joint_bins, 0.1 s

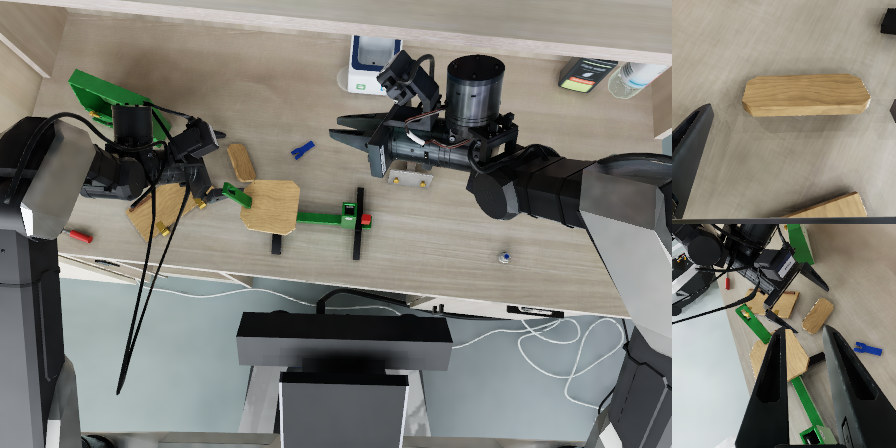R joints 30 115 -72 -25 35 -3, 415 -3 266, 30 89 -35, 82 -42 -39, 21. L joints -3 139 -70 -24 -44 52, 453 197 28, 31 -73 -61, -92 -38 -1, 105. Camera 152 -2 830, 23 0 -97, 2 -100 0

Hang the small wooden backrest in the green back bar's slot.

128 128 128 128 128 128 53 127 130 126 127 129 127 255
